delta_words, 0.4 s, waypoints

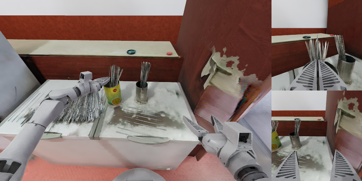R 285 430 289, 0 36 93, 100 0 0, 119. L -202 463 648, 51 24 82, 85 -1 -53, 2. Base. Camera 715, 0 67 75, 100 0 0

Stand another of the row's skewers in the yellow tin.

R right 0 L down 1 open 18 B500500500
